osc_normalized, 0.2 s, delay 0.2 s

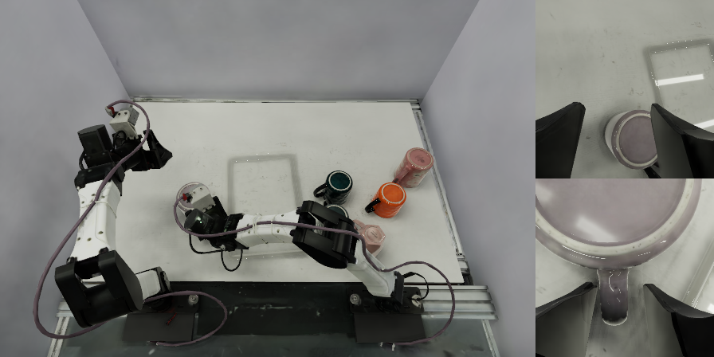R 233 201 30, 68 41 -61, 54 -84 4, 42. L 348 320 224, 81 -32 -49, -17 -93 33, 61. Camera -175 8 962, 51 1 -86, 0 -100 -1

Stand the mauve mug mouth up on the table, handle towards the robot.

[-0.002, 0.000, -0.004, -0.002, -0.002, 0.003, 0.01, 0.000, 0.000, 0.000, 0.000, 0.001, 0.004, -0.45]
